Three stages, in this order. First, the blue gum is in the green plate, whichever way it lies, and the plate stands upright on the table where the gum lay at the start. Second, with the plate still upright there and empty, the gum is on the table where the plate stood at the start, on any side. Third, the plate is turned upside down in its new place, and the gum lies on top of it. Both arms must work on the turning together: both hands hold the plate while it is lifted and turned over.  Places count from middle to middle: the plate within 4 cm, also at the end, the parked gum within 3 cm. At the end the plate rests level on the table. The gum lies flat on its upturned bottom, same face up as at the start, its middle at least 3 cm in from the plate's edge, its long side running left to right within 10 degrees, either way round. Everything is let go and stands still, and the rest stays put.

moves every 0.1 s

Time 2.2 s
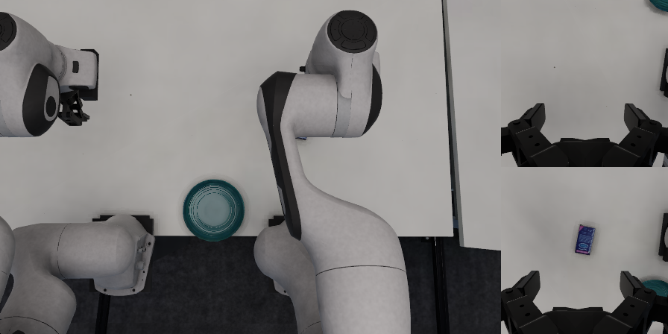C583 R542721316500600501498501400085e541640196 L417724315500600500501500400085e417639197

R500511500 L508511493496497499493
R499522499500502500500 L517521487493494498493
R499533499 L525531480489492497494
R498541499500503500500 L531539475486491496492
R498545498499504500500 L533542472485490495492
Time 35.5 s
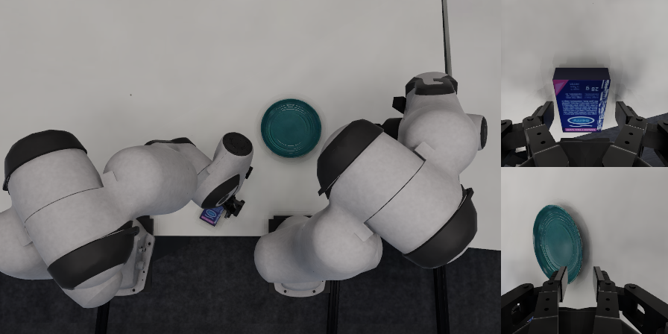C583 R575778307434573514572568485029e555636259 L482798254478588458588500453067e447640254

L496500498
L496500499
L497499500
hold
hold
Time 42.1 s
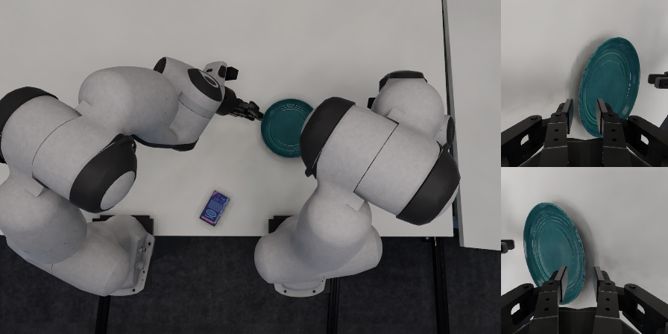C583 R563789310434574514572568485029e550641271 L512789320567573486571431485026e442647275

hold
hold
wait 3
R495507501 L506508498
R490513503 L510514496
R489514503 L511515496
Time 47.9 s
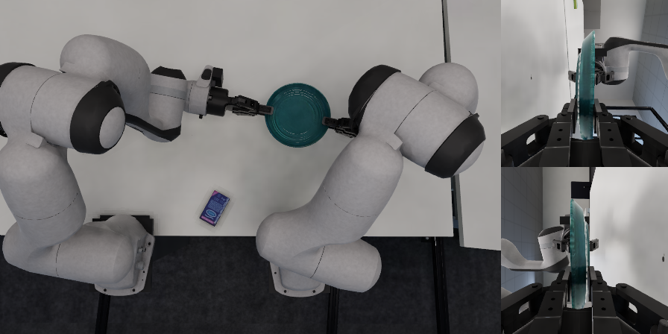C583 R557773314403505524505600499016e573662290 L521774320598506483506400498016e432659293

R494483491500496506490 L499483490497503493490
R494483491500496506490 L499483490497503493490
R493484491500496506490 L499483490497503493490
R493486491500497505490 L499485491498503495490
R493488492500497504490 L499487491498503496490
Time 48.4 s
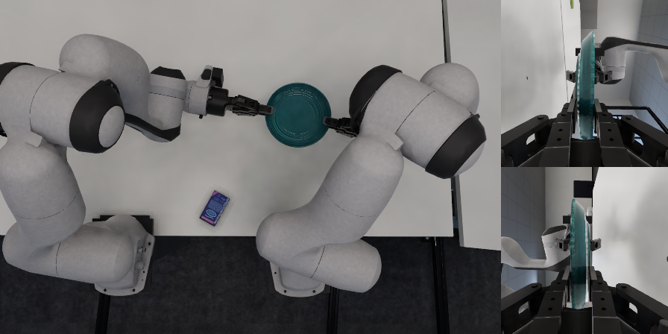C583 R557772314403504523504600500017e573662290 L521773320598504483504400499017e431660293

R493489492500497504490 L499487491498503496490
R493489492500497504490 L499487491498503496490
R493489492486497507490 L499487491485503499490
R493489492473497510490 L499487491471503501490
R493489492454498515490 L499487491452502505490
R493489493442498517490 L499487492440502508490
R493489493433498519490 L499488492431501510490
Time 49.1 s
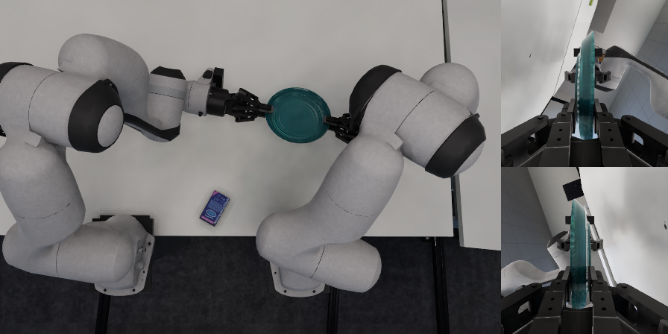C583 R557771313403503522493591458017e573663290 L521772319598503482511410541017e431660294

R493490493429499520490 L499488493427501511490
R493490494426499520490 L499489494425500512490
R493490495425499520490 L499489494424500512490
R493490496425500520490 L499490495424500513490
R493490497425500519490 L499491495424500513490
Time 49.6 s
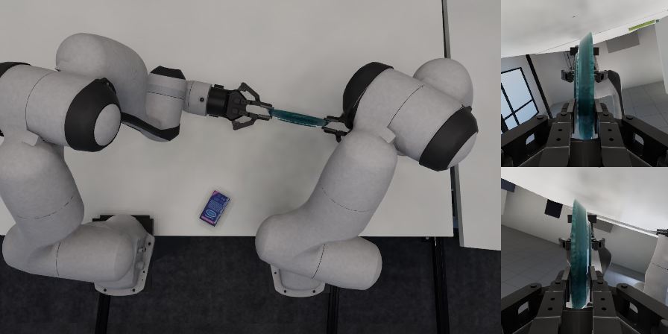C583 R558771312402502520481519404017e570664293 L521771319598502481519481596018e430660294

R492491497425501519490 L499492495424500513490
R493492498425501519490 L499492496424500514490
R493492499425501518490 L499493496424500514490
R493493500424502518490 L499493496424500514490
R493494500425502517490 L499494497425500514490
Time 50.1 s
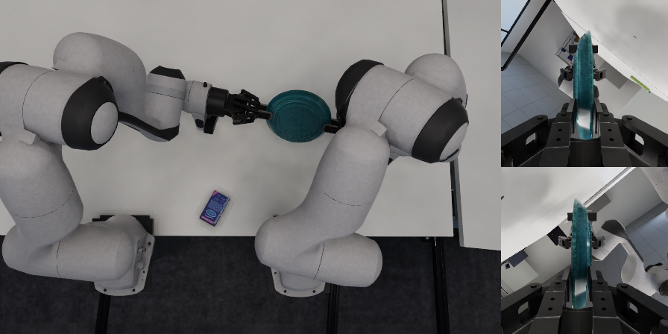C583 R557770311402501519486431429017e568666295 L521771319598501480513569571018e429660294

R493495501426502516490 L499494497426500514490
R493495501434501515490 L499495496434501513490
R494496501441501513490 L500495496441501512490
R494512500459502501490 L500511495462500516490
R495528500474502489490 L500527494479500521490
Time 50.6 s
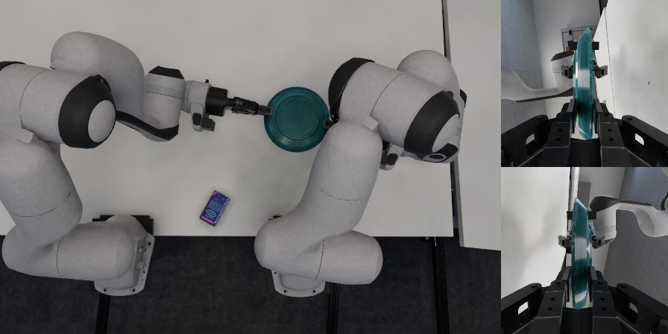C583 R557771312402501520498400492017e565668298 L520771319598502481500600508018e428660295

R496541500484501480490 L500540494492501525490
R496545499488501476490 L500544494498501526490
R497540498491501478481 L501539493500501523481
R498533498492501479481 L502532493501501521480
R498527499494502482479 L502527493501502519479
